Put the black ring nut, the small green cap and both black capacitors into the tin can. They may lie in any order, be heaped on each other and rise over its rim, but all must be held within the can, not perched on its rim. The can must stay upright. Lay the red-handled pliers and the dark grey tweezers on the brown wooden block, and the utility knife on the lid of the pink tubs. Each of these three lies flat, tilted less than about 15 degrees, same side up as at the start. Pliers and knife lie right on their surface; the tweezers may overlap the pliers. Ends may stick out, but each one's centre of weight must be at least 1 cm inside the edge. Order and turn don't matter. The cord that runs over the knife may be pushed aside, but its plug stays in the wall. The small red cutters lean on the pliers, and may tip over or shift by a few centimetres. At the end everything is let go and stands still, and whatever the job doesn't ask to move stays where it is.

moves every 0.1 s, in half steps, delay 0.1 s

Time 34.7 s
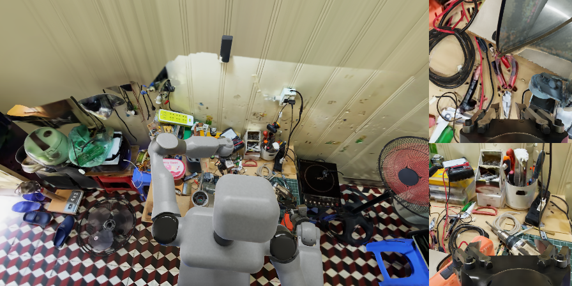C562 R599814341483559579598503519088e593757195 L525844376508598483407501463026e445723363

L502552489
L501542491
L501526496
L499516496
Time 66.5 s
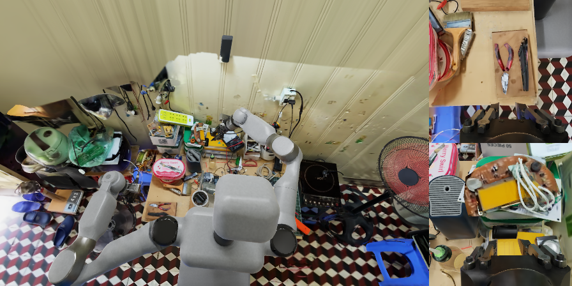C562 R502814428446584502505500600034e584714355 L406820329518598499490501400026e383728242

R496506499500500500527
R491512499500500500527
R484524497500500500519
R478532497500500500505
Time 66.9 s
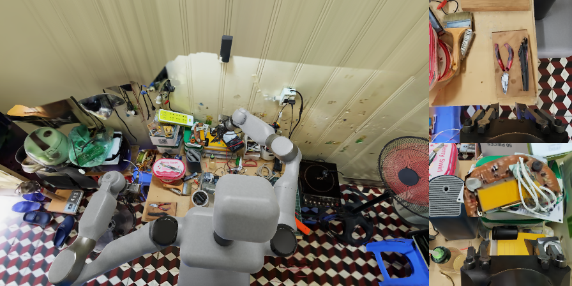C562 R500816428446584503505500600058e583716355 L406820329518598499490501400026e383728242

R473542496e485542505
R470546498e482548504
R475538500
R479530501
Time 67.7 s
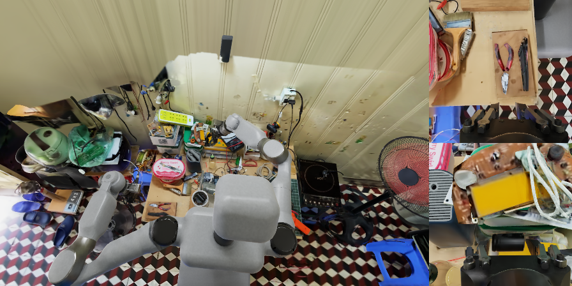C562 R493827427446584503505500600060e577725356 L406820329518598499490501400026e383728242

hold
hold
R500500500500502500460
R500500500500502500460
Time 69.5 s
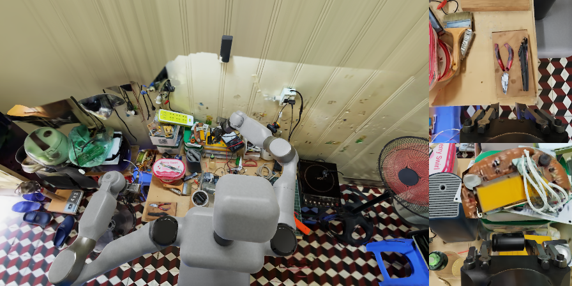C562 R499818427446584502505501600052e583719355 L406820329518598499490501400026e383728242

R508406485507482496490e526452489
R497426446507478496490
R503452415506476494490
R498482380504472492490
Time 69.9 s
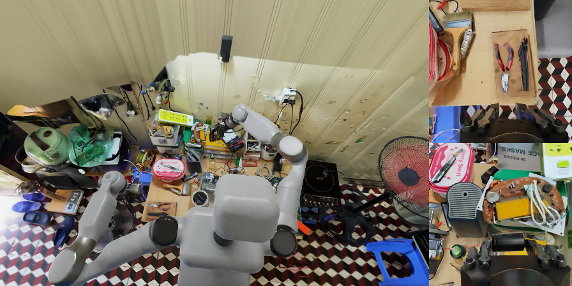C562 R501803420449586500494497600052e590709352 L406820329518598499490501400026e383728242

R491494368506472492490
R483500356504472492490e543474477
R478498353504470494490e535480480
R469498352503468497490
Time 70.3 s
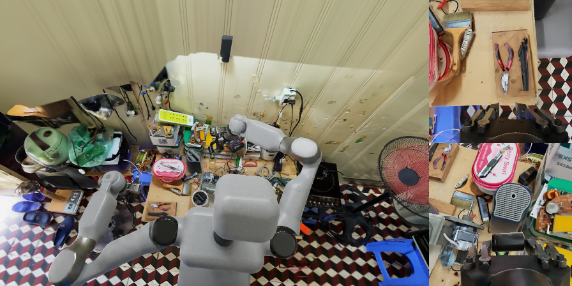C562 R500802395455589494475494597052e599701347 L406820329518598499490501400026e383728242

R470496354504470494490
R469498357504470494490
R466496355503470497490
R467498359503470497490
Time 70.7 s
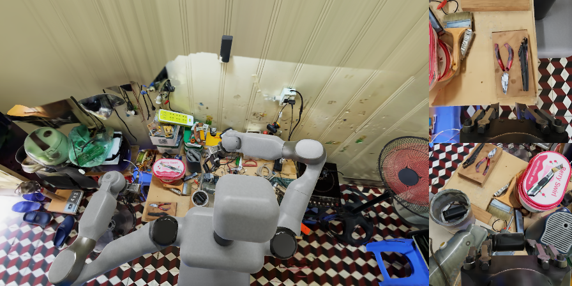C562 R494802367459590487456493590052e600697345 L406820329518598499490501400026e383728242

R469498363503470495490
R471510377503470495490
R472520387503470497490
R483538419502476499490
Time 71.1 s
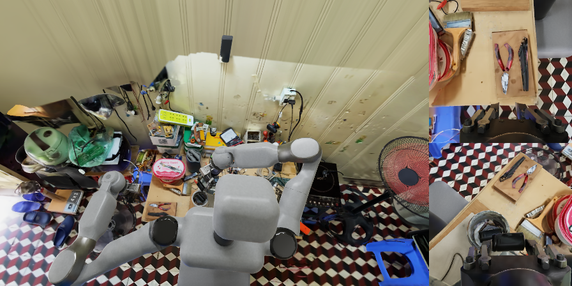C562 R488803342465592482439493579052e595695347 L406820329518598499490501400026e383728242

R490550444499478498490
R495544474499486498490e469516515
R495530491500492500490
R499516503
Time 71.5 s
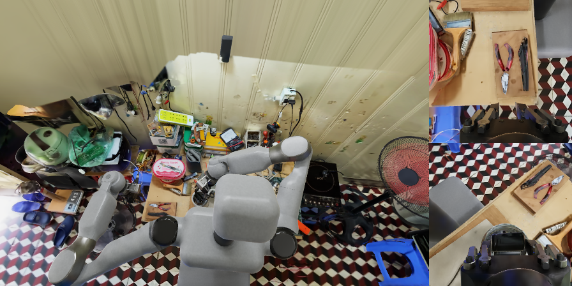C562 R486811332469592477429493570052e588697350 L406820329518598499490501400026e383728242

R499506503
hold
hold
hold
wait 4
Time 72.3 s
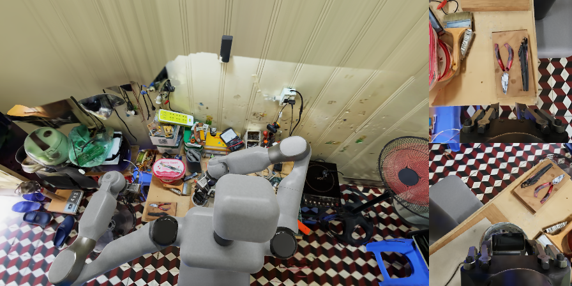C562 R485812332469592477429493570052e587698351 L406820329518598499490501400026e383728242

R499508498
R499516498
R499532498
R500542500
R501536497
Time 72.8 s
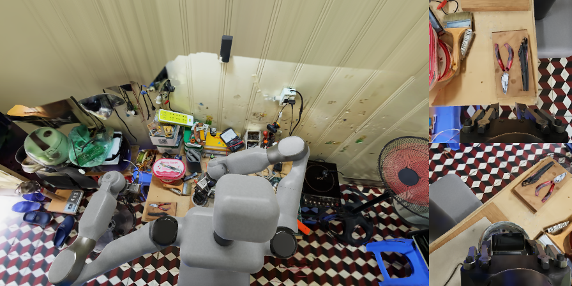C562 R485817332468592478429492570052e586700352 L406820329518598499490501400026e383728242

R502524499e504532507
R500510500e508524504
hold
hold
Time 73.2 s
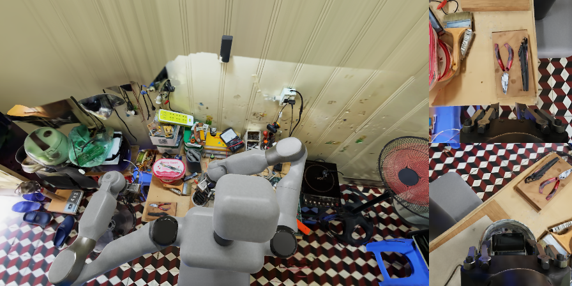C562 R485821331469592477428493569052e586705353 L406820329518598499490501400026e383728242

hold
hold
hold
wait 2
R500500500500500500514
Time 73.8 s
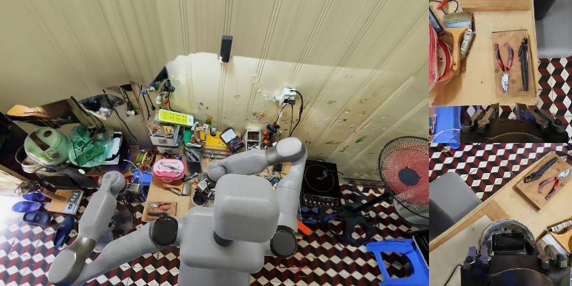C562 R485821332469592477429493570052e587705353 L406820329518598499490501400026e383728242

R500500500500500500505
hold
hold
R500492500
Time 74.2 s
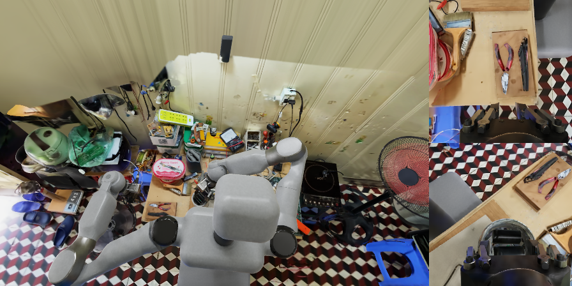C562 R485821332468592477429493570057e587705353 L406820329518598499490501400026e383728242

R501486502
R503464503e516490492
R505446503e523478488
R509424508
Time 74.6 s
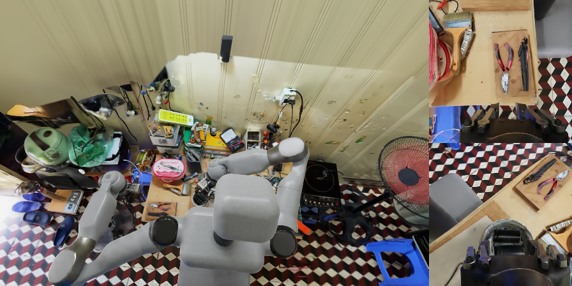C562 R486816332469592477429493570057e589703352 L406820329518598499490501400026e383728242

R514412510
R515416514
R514426510
R508448506
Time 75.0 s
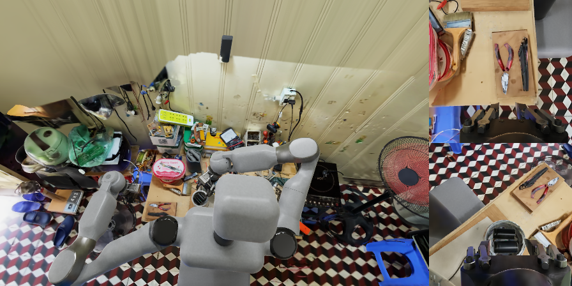C562 R489800334469592477429493570057e595695347 L406820329518598499490501400026e383728242

R504466505
R502484499
R500494500
hold
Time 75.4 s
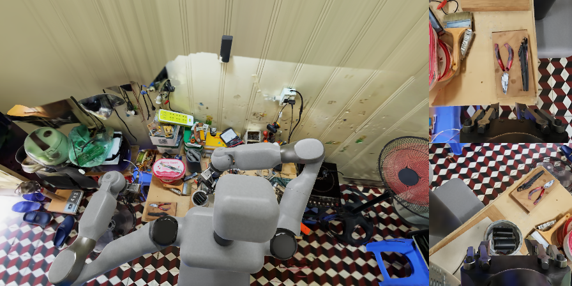C562 R490795335468592478429493570057e597691345 L406820329518598499490501400026e383728242

Re495490497
Re495490497
hold
hold
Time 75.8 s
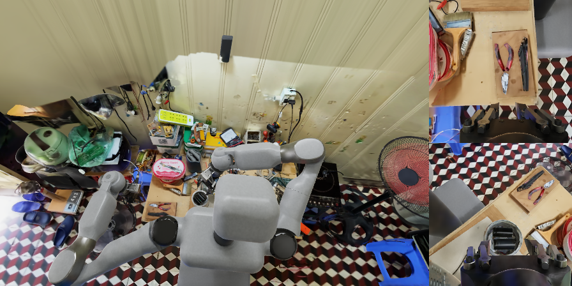C562 R490794335468592478429493570057e597690345 L406820329518598499490501400026e383728242

hold
hold
hold
hold
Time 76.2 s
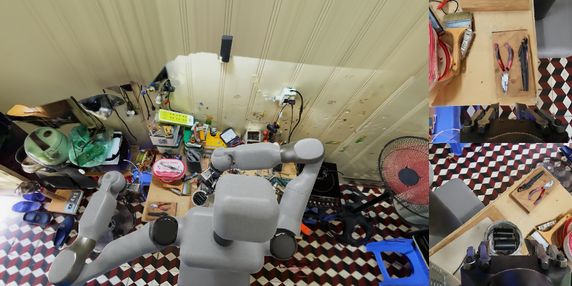C562 R490794335468592477429493570057e596690345 L406820329518598499490501400026e383728242

hold
hold
hold
hold
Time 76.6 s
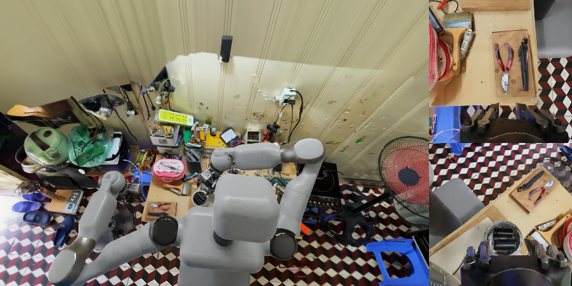C562 R490794335468592477429493570057e596690345 L406820329518598499490501400026e383728242

hold
hold
hold
hold
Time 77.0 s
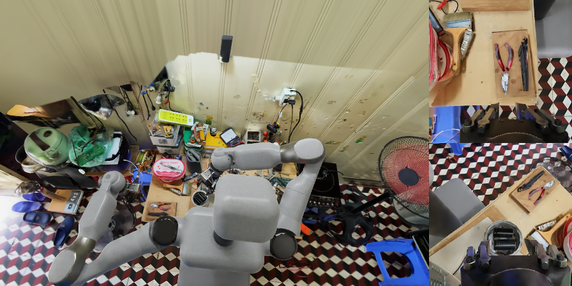C562 R490794335468592477429493570057e596690345 L406820329518598499490501400026e383728242

hold
hold
hold
hold
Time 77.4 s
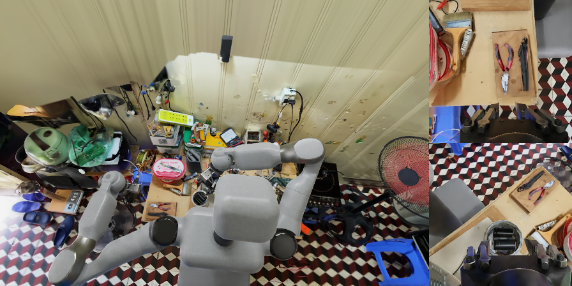C562 R490794335468592477429493570057e596690345 L406820329518598499490501400026e383728242

done
